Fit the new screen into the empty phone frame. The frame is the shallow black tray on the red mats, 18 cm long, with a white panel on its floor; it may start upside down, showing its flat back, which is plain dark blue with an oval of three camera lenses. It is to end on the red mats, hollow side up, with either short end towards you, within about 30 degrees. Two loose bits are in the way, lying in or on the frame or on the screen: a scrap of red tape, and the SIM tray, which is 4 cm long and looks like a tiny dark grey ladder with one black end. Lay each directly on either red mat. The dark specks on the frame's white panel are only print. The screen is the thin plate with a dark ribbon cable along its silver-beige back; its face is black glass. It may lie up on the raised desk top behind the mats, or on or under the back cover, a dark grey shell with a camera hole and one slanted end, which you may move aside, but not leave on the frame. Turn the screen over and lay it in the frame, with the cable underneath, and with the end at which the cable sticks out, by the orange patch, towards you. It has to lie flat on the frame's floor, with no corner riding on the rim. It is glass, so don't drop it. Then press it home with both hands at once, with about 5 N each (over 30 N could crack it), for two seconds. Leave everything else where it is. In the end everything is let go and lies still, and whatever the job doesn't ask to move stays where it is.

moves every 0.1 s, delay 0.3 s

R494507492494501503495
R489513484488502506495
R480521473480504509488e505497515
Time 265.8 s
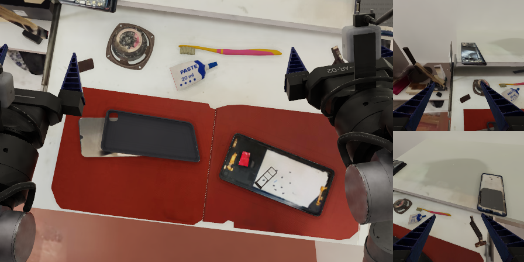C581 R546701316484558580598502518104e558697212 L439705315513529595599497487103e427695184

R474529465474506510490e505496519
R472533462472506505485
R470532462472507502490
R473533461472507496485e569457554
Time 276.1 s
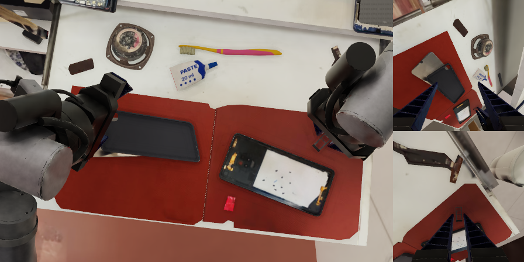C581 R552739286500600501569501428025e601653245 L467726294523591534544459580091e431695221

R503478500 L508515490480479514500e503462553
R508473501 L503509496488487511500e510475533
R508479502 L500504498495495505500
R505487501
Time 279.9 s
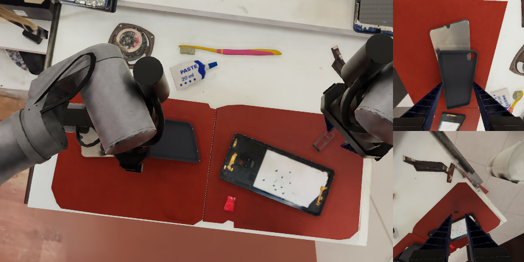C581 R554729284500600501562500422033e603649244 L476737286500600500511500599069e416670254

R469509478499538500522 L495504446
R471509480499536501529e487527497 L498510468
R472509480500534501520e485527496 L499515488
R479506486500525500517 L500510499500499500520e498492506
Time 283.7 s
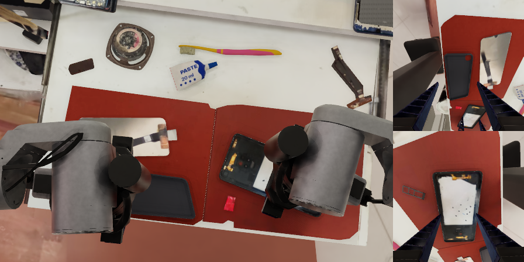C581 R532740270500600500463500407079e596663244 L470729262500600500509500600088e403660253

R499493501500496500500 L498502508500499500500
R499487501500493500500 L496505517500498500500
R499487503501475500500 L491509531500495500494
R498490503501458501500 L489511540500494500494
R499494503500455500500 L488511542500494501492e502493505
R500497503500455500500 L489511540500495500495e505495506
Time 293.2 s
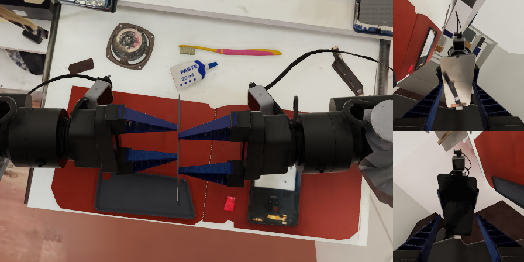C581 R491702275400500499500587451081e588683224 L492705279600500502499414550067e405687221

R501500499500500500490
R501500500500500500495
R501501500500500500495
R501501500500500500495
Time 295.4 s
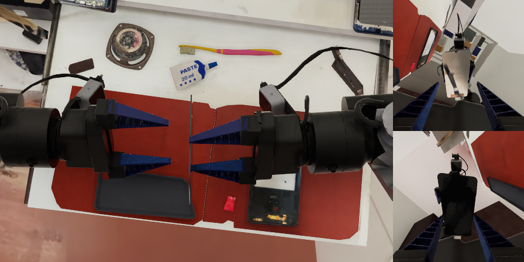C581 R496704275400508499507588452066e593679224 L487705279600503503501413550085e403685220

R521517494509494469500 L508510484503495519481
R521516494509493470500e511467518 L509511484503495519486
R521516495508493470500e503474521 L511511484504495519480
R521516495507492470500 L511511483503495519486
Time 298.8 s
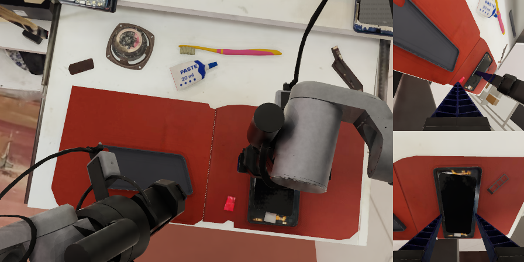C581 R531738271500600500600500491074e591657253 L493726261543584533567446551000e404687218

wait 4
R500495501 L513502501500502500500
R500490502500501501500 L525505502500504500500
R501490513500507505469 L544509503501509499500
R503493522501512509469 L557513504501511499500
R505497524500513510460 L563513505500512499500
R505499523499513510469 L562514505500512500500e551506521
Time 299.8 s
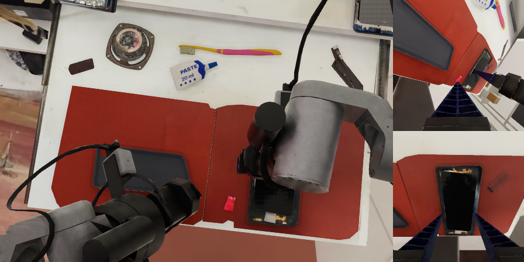C581 R530736271497600499599503490068e592656253 L501727261545584531569446547000e410689222

R505504520500512508467 L544516504500508500500e535503512
R505508516500509506480 L527519502500504500500
R503507508499505503500 L511515502
R503504504 L504507500
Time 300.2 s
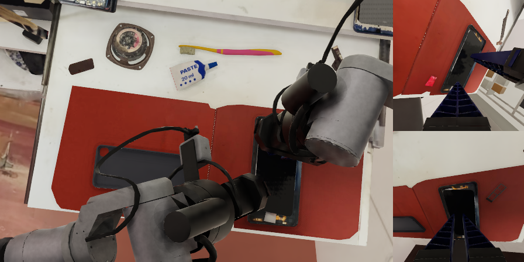C581 R531735280483599501595517473012e597655249 L525733262550583523576444535000e428692230

L500502501e496497505
Le496497506
hold
hold
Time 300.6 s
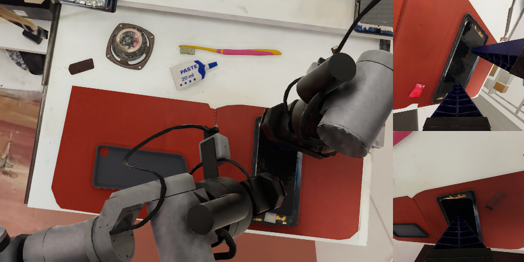C581 R532738283479598502592520468000e598655247 L530738263551583522577445533000e432692231

hold
R500501501 L501501500
R500502501 L501503500
R500503500 L500504500
R501503500 L500503500
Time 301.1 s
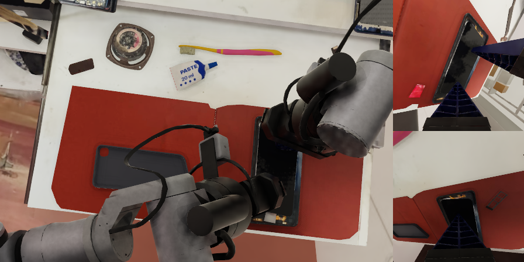C581 R532738283479598502592520467000e598656247 L530738263551583522577445533000e432692233

L499502500e495497506
L499502499e495496506
L499502499
L499502499
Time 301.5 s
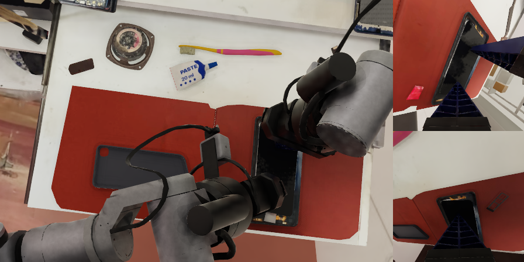C581 R532739283479598502592521467000e598656247 L531739263551583522576444533000e432692233

L499502500
L499502500
L499502499
L499502499
L499502500
L499502500
L498502499
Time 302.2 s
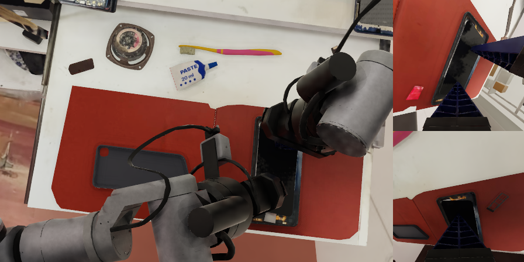C581 R532739283479598502592521467000e598656247 L531739263551583522576444532000e431691234

L498502499
L498502499
L498502499
L498502499
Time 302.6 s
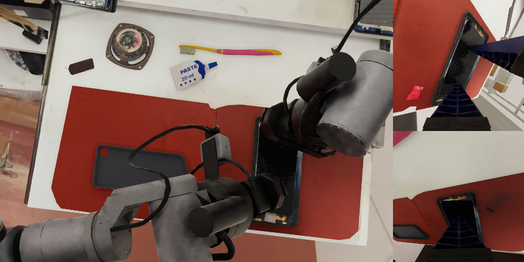C581 R532739283479598502592521467000e598656247 L531739263551583522576444532000e431691234

L499502500
hold
hold
hold
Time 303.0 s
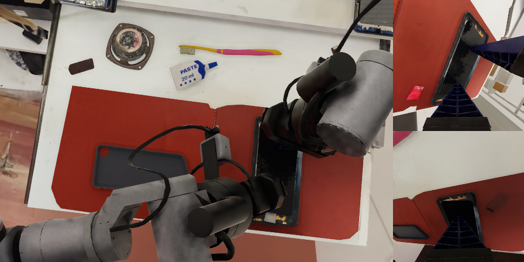C581 R532739283479598502592521467000e598656247 L531739263551583522576444532000e431691234

hold
hold
hold
hold
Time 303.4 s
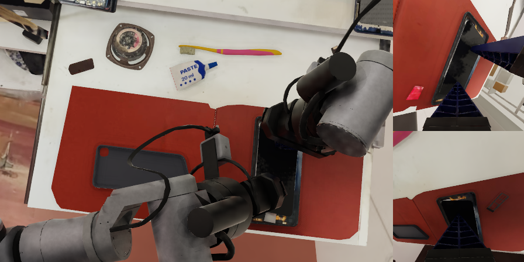C581 R532739283479598502592521467000e598656247 L531739263551583522576444532000e431691234

hold
hold
hold
hold
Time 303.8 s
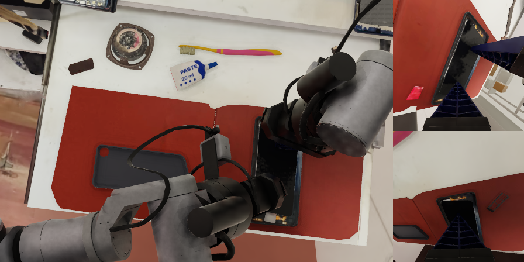C581 R532739283479598502592521467000e598656247 L531739263551583522576444532000e431691234

hold
R502493499500500499514 L498493500500501500514
R503485499500500499507 L496486499500501500507
R513474501500499500530 L487475501500500499530
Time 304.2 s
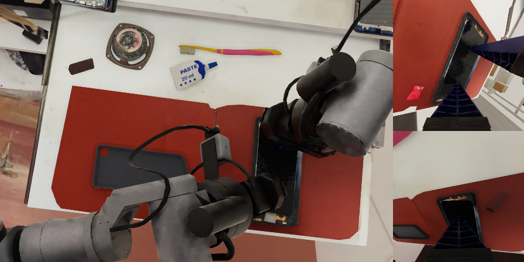C581 R532739283479598502592521467000e598656247 L531739263551583522576444532000e431691235

R522469503501500501526 L480469501500500499526
R527471504501500500540 L476469503501500499540
R526474502501500500534 L477470502501500498533
R526476502501500500540 L477473502501500499540
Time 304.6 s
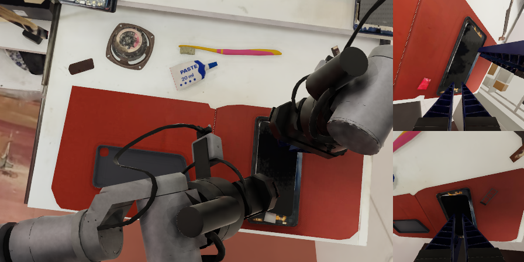C581 R536732282479598501592520467024e601652246 L526733262551584521577445533025e427689236

R524477501500500500533 L478475501501500499533
R517483501500500500529 L485480501501500499529
R512488502501500500516 L491486501501500499515
R506494500500500500507 L497492501501500499506
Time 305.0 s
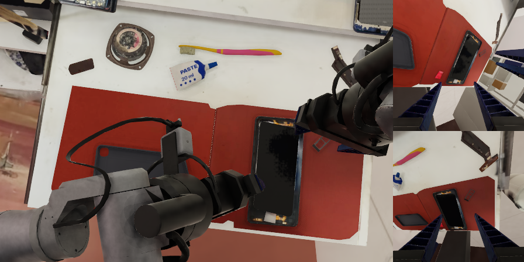C581 R547722283479598501592520468080e607643241 L515723262551584521577445533081e419686237

R502497500e500503499 L500496501
L501497501
L501498501
L501498501
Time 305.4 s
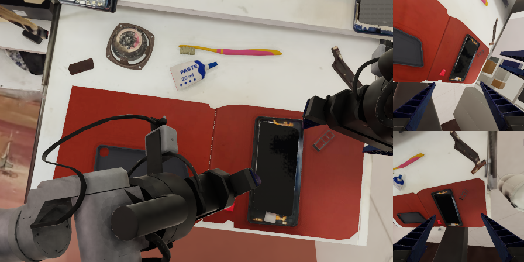C581 R551718283479598501592520468102e609639239 L511719262551583522577445532102e416685237

L501498501
L501497501
L501497501
L501498500
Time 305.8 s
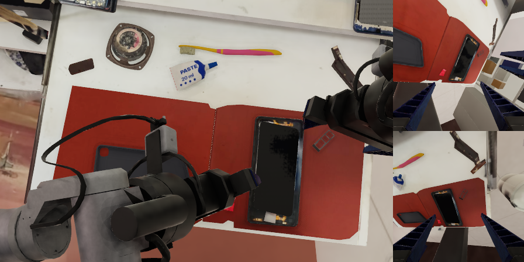C581 R551718283479598501592520468103e609640239 L511719262551583522577445532102e416685237

L501498500
hold
hold
hold
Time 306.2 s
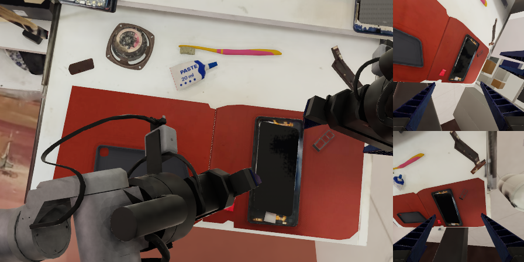C581 R551718283479598501592520468103e609640239 L511718262551583522577444532102e416685237

hold
hold
hold
hold
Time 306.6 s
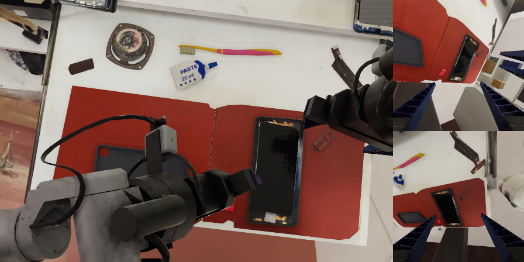C581 R551718283479598501592520468103e609640239 L511718262551583522577444532102e416685237

hold
hold
hold
hold
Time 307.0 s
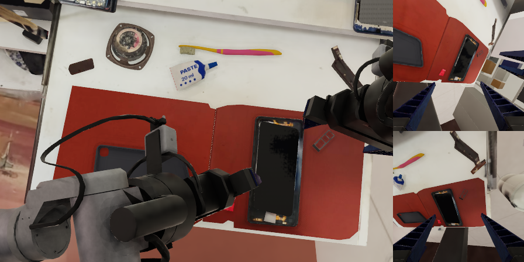C581 R551718283479598501592520468103e609640239 L511718262551583522577444532102e416685237

done
